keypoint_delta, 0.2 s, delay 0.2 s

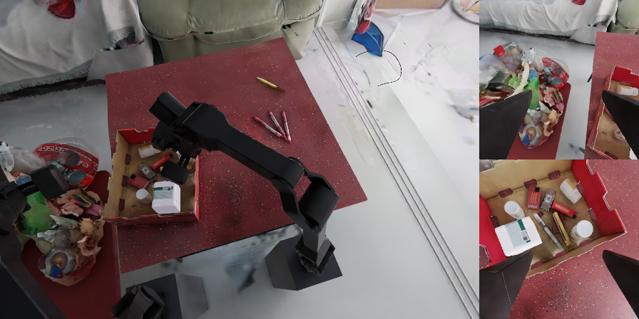R -157 622 318, -37 91 20, 34 -7 94, 86. L -471 516 189, -43 65 62, 86 8 51, 86. Camera 802, -1 90 44, 100 1 0

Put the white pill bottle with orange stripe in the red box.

R582502531494501545535487524 L500500500500500500500500501
